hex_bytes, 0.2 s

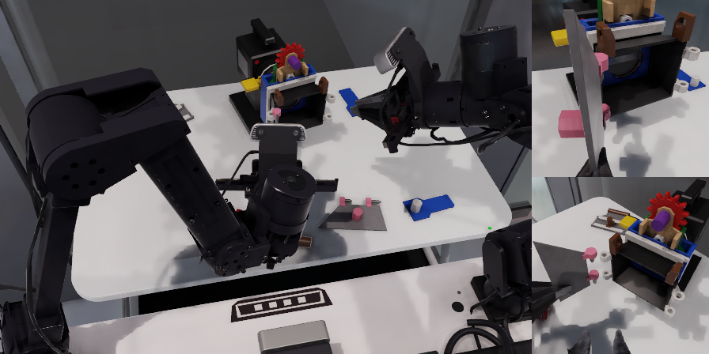R 138 496 556, -76 45 46, 52 0 86, 12. L 15 586 546, 1 22 97, 100 1 -1, 3. Camera 698, 0 76 65, 100 0 0

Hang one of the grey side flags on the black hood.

800800800800800800E0B7D781783C82C845838FFF
